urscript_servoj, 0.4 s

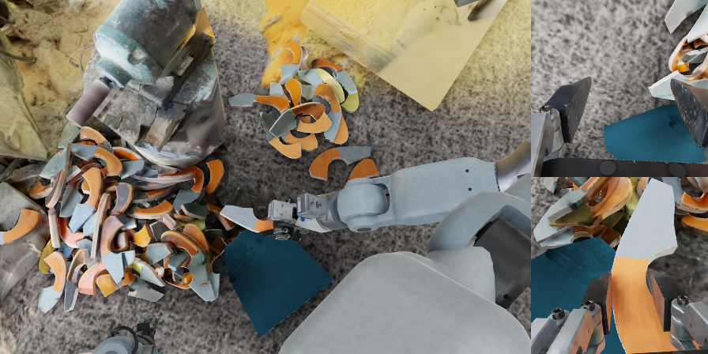R joints -74 35 -14 110 33 -21 4, 307 -128 145, 47 44 -76, 68 -73 0, 30. L joints 45 -28 26 -119 -142 -14 -65, 288 202 193, 9 -12 -99, 77 -61 15, 65. Camera 118 53 1448, 20 -20 -96, -71 -70 0
servoj([-1.2869, 0.6062, -0.2501, 1.9224, 0.5756, -0.3639, 0.0768]) # right
rq_move(179) # right
servoj([0.7858, -0.4916, 0.4591, -2.0763, -2.4866, -0.2375, -1.1414]) # left
rq_move(92) # left

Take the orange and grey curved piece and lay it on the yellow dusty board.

servoj([-1.3815, 0.5267, -0.1473, 1.9215, 0.7087, -0.2905, 0.1502]) # right
rq_move(255) # right
